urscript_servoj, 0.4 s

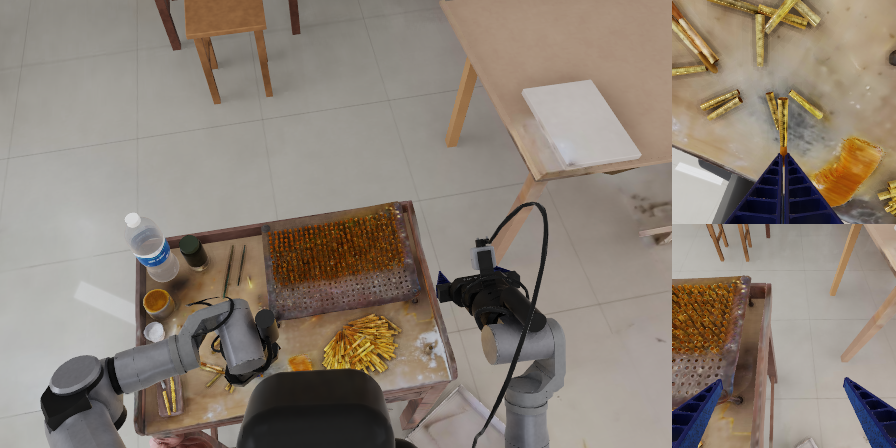R joints -9 -26 -21 -125 -38 78 -94, 455 -339 194, 79 11 -60, 13 -99 -1, 103. L joints -55 47 -61 -111 60 89 -21, 301 123 50, 4 4 -100, 61 -79 -1, 4. Camera 6 -50 1248, 48 -2 -88, -6 -100 -2
servoj([-0.1561, -0.4614, -0.3668, -2.1768, -0.6568, 1.3634, -1.6468]) # right
rq_move(0) # right
servoj([-0.9649, 0.8139, -1.0696, -1.9332, 1.0537, 1.5520, -0.3619]) # left
rq_move(245) # left

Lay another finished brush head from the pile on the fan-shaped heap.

servoj([-0.9819, 0.8284, -1.0496, -1.9616, 1.0793, 1.5764, -0.3727]) # left
rq_move(250) # left
